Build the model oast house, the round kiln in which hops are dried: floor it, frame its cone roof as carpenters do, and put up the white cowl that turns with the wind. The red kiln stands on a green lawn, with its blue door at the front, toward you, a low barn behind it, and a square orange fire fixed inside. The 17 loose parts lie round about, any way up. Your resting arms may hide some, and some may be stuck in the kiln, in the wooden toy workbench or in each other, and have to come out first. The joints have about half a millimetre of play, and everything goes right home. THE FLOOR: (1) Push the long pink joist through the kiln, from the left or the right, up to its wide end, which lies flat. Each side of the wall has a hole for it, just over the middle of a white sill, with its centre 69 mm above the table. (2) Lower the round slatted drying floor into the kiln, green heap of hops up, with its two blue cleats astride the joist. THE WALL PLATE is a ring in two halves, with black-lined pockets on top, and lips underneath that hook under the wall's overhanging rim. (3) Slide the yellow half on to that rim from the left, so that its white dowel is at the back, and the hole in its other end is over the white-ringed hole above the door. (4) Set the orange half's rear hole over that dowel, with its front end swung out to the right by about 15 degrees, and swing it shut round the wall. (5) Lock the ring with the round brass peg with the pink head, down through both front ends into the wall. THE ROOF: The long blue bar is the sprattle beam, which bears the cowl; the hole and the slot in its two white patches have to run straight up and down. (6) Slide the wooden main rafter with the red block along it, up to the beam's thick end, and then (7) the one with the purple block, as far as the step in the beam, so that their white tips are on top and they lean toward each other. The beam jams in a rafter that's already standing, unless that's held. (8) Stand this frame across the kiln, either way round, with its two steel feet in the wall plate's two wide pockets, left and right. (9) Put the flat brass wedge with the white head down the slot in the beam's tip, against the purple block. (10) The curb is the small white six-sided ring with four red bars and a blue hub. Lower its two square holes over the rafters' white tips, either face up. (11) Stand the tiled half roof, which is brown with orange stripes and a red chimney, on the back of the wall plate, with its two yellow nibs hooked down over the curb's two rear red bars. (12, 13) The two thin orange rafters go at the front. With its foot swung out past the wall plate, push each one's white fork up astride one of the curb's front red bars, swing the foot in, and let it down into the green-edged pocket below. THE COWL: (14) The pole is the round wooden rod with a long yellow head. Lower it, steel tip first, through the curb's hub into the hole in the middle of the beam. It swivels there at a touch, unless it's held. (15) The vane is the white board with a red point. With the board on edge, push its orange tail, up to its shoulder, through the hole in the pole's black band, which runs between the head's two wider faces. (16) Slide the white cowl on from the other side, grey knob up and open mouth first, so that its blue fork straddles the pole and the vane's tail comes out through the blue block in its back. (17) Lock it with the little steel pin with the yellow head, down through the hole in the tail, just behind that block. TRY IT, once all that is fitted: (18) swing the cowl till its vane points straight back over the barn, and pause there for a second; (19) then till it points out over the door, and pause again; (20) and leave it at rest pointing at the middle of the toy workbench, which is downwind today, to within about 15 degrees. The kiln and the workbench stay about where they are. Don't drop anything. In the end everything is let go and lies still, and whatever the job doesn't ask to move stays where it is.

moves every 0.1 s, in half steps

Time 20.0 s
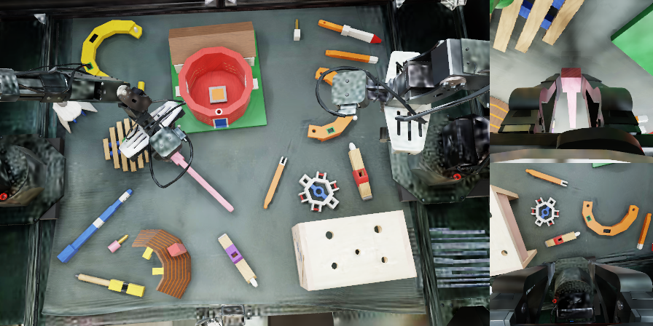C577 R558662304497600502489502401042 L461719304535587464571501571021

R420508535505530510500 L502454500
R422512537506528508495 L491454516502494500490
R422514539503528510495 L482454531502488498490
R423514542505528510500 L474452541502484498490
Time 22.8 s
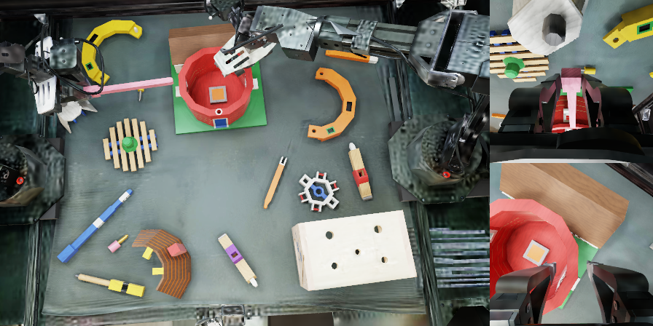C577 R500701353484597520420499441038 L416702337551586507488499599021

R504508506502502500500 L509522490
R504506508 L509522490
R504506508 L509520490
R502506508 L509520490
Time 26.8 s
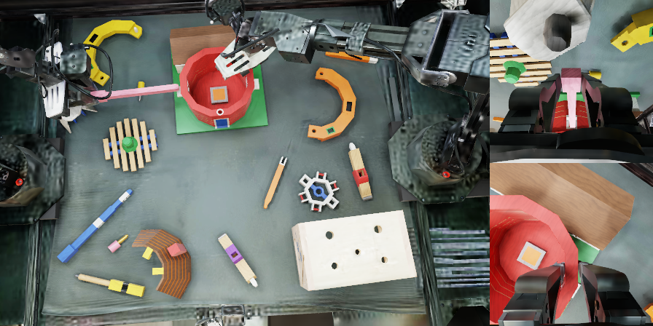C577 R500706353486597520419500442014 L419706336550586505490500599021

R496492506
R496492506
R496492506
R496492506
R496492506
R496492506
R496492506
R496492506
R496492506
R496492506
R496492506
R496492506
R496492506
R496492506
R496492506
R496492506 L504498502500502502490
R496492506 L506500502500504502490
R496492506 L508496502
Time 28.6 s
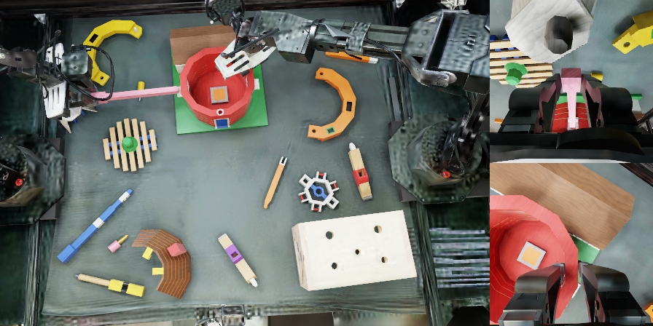C577 R500706353486597520419500442014 L419707335549587504491501600021

R496492506 L508494506
R496492506 L506492508
R496492506 L504492508
R496492506 L504492508
R496492506 L506492508
R494492506 L506492508
R494492506 L506492508
R496494506 L506492506
R496494506 L506490508
R496494506 L506490508
R496494506 L506490508
R496494506 L504492508
R496494506 L504492508
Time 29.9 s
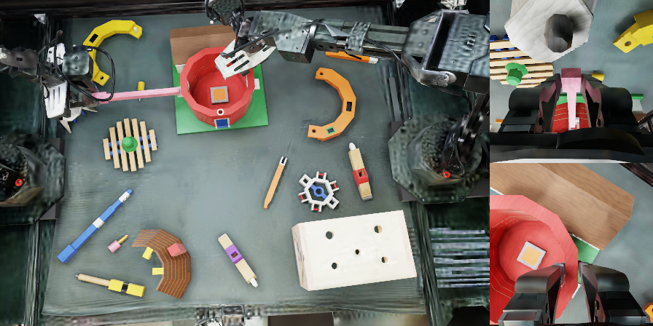C577 R500706353486597520419500442014 L419707335549587503492501600021

R496494506 L504492508
R496494504 L504492506
R496494504 L504492506
R496496502 L504492506
R496494504 L504492508
R496494504 L504492508
R496494504 L504492506
R496494504 L504492506
R496494504 L504492506
R496496504 L504492506
R496496502 L504492508
R496494502 L504492508
R496494502 L504492506
R496494502 L504492506
R496494502 L504492506
R498496502 L504492506
R496494502 L504492506
R498496502 L504492508
R496494502 L504492506
R496496502 L504494506
R498496502 L504494506
R498496502 L504494506
R496496502 L504494506
R498496502 L504496504
R496494502 L504496504
R498496502 L502494504
R496496502 L502494504
R498496502 L504496504
R498496502 L504496504
R496496502 L504494504
R496496502 L504494504
R496494502 L504496504
R496494502 L504494504
R496496502 L504494504
R496494502 L502496504
R496494502 L504496504
R496496502 L504494504
R496496502 L504494504
R496496502 L504496504
R496496502 L502494506
R496494502 L504496504
R496494502 L504494504
L504494506
L502496504
L502494506
L504496504
L504496504
L502494504
L504494504
L504496504
L504496504
L504492506
L506490508
L506490508
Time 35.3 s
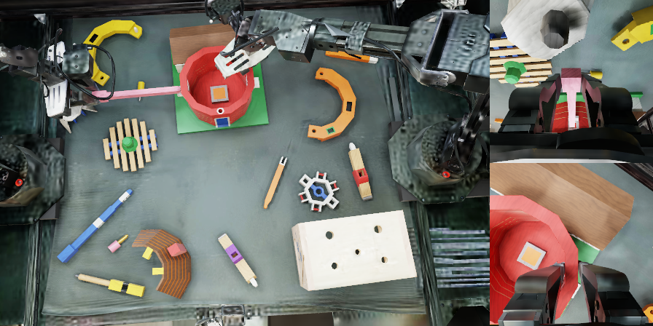C577 R500706354486597520419501441014 L419707336549587504491500600021

L504492508
L504494506
L504494504
L504494504
L502496504
L504496504
L504496504
L504496504
L502494504
L504494504
L502496504
L502496504
L502496502
L502496502
L502496502
L502496502
L504498502502498496490
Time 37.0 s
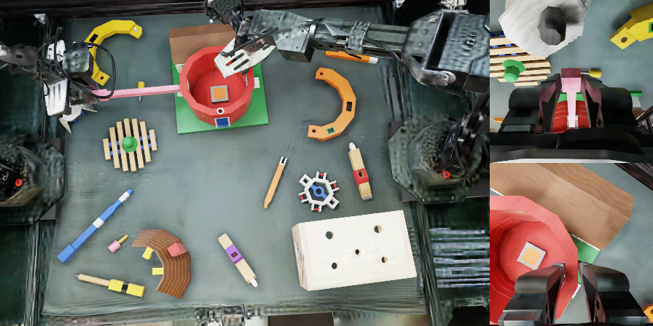C577 R500706354486597520419501441014 L420706336549587504491500600021

L502498502
hold
hold
hold
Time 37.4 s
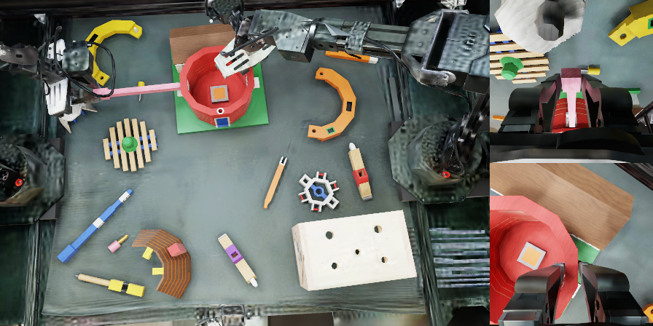C577 R500706354486597520419501441014 L420706337551586505491500600021

L498502496
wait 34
L498502500
L496504498
L496504498
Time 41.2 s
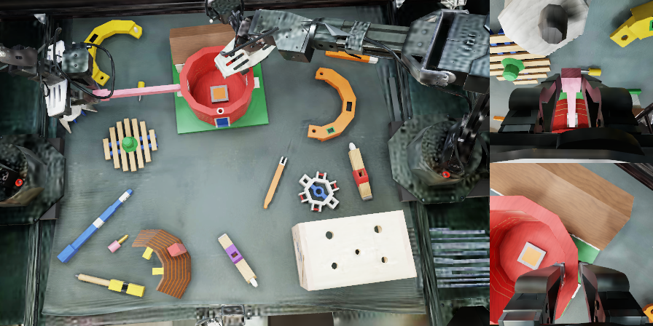C577 R500706354486597520419501442014 L420706336551586505491500600021

L498504498
hold
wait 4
L500504500
L502506502
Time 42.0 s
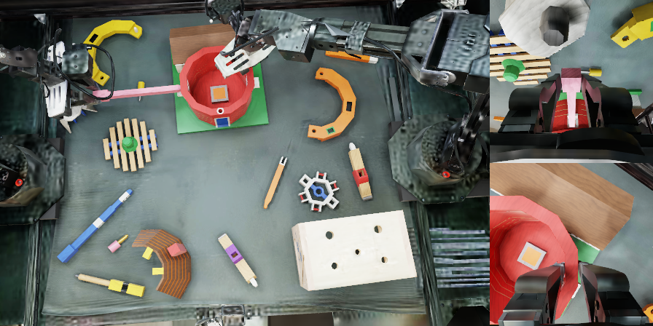C577 R500706354486597520419501442014 L420706336551586505491499600021

L504508502
L506510502
L506508498
L504504498
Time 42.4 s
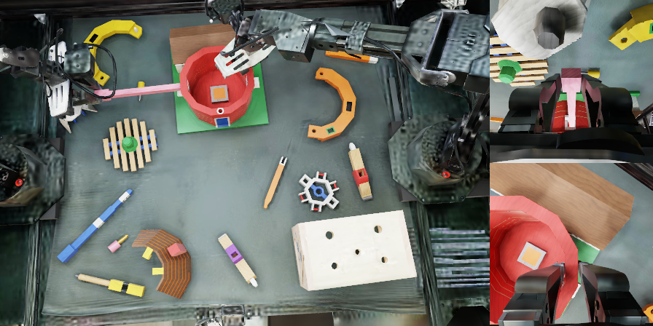C577 R500706354486597520419501442014 L420708337551586506490499599021

L502502496
L502502496
L502502496
hold
L506500498
L510500499
L510500499
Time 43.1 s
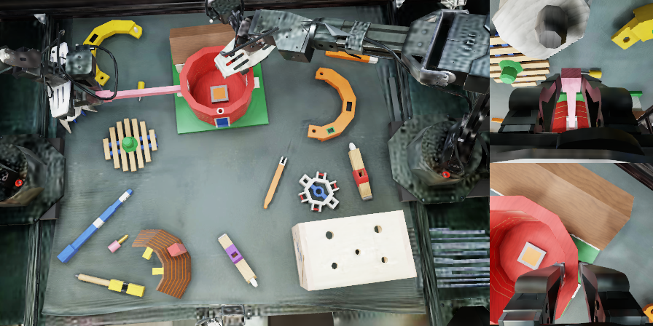C577 R500706354486597520419501442014 L421708336551586505491500600021

L512500501
L514498503
L514496505
L516494507
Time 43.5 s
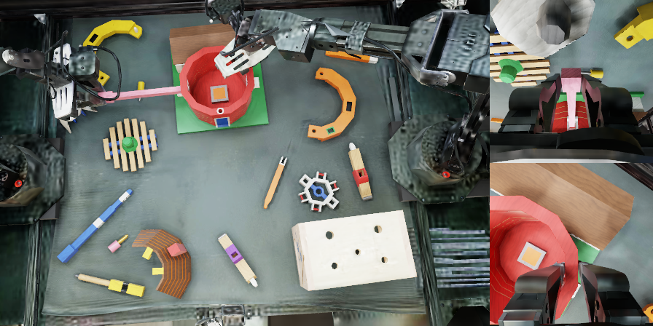C577 R500706354486597520419501442014 L422708336550586505490500600021

L518494507
L514494507
L510494505
L508494502
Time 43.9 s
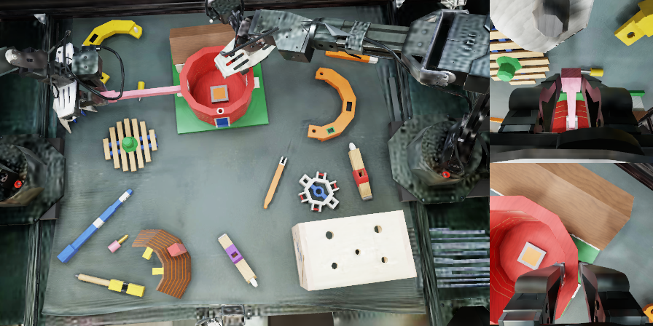C577 R500706354486597520419501442014 L423709336550586505490500599021

L506494504
L506494504
L506494504
L506494504
L506494504
L506494504
L506494504
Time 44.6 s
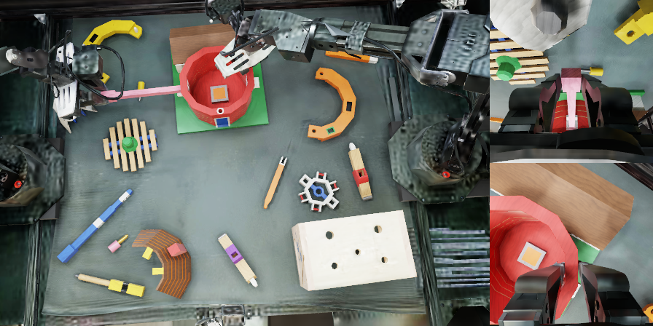C577 R500706354486597520419501442014 L424708337550586505490500600021

L504496502
L502496502
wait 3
L504498502
L508498500
L512498501
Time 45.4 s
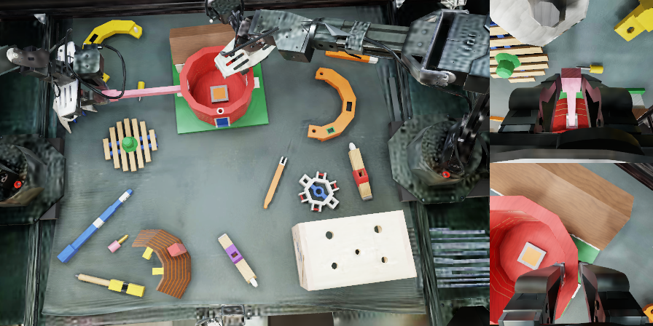C577 R500706354486597520419501442014 L425708337551586505490500600021

L514500501
L516500501
L516500501
L516500503
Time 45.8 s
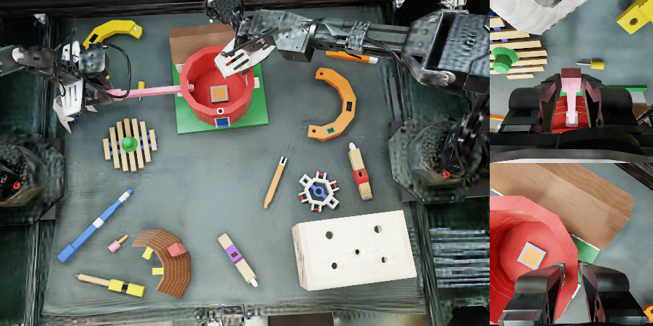C577 R500706354486597520419501442014 L427707337551586505490500600021

L516500501
L510500501
hold
hold
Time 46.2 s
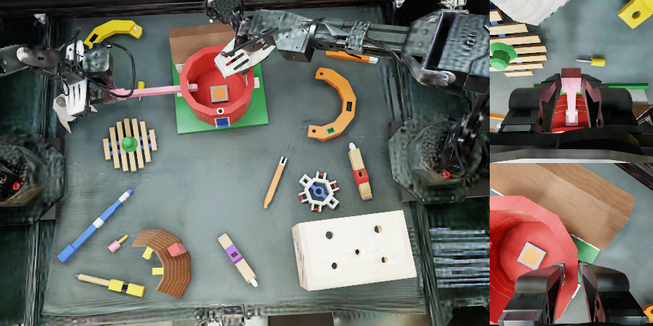C577 R500706354486597520419501442014 L429707337551586505491500600021

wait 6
L506500500
L514500501500500498490
L520500501
L522500501
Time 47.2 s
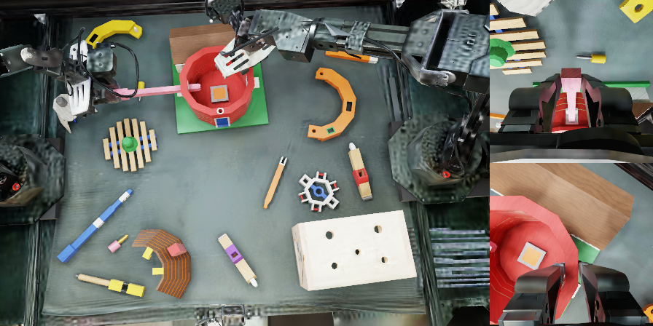C577 R500706354486597520419501442014 L431708338551586505491500600021

L524500501
L526500502
L528498502
L530498502
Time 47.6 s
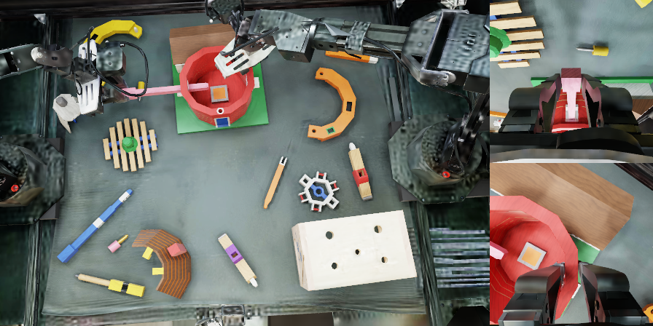C577 R500706354486597520419501442014 L435708338551586505490500600021

L530500504
L532498504
L530500504
L530498504
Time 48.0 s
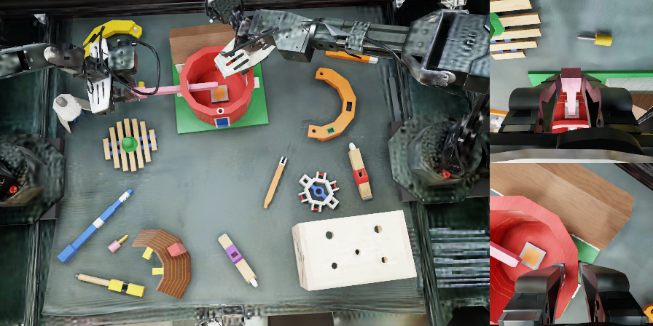C577 R500706354486597520419501442014 L440708338551586505491500600021

L530498504
L530498504
L520496503
L518496503
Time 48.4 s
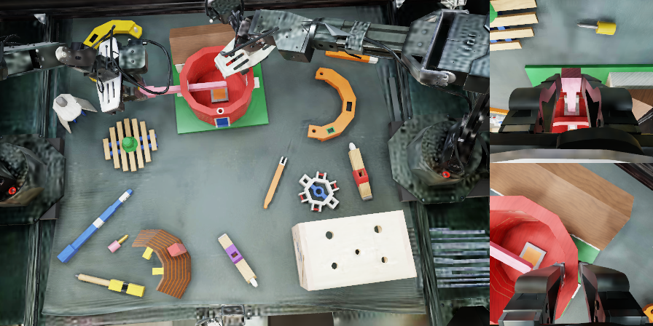C577 R500706354486597520419501442014 L445708339551586505491500600021

L516498503
L518498503
L518496503
L516496503
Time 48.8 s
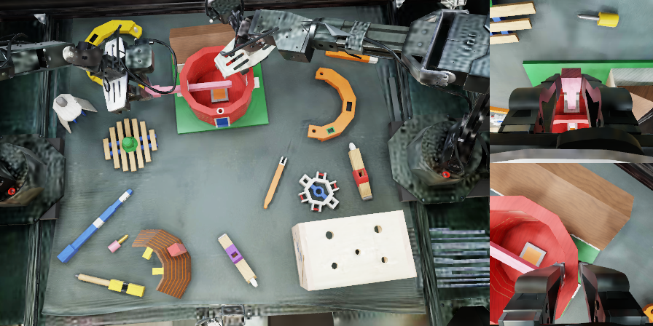C577 R500706354486597520419501442014 L448708339551586505491500600021

L518496503
L514498503
L508496502
L502496502
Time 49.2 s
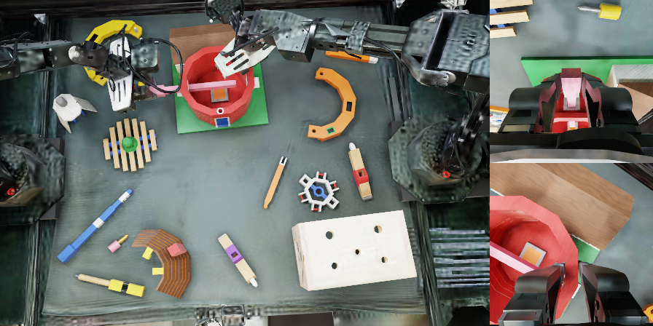C577 R500706354486597520419501442014 L451708340551586505491500600021

L500496502
L500496502
hold
L500496502
hold
L500496502
L500496502
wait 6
L506500500
L512498501500498496490
L516500503
L520498503
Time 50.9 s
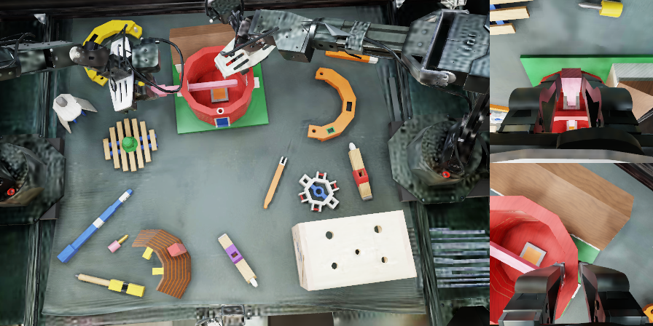C577 R500706354486597520419501442014 L452708340552585505490500599021

L520498505
L520498503
L520498503
L518498503
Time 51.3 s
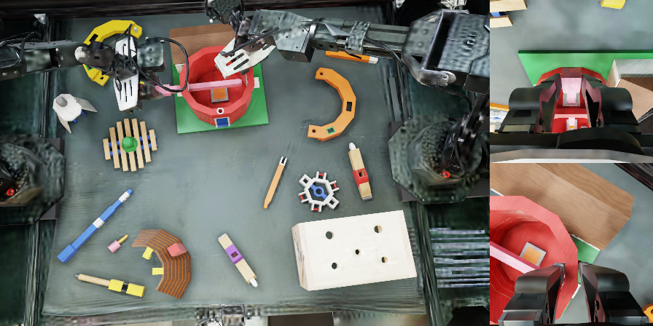C577 R500706354486597520419501442014 L454708340552585505490500599021

L518498505
L516498505
L516498503
L514500503
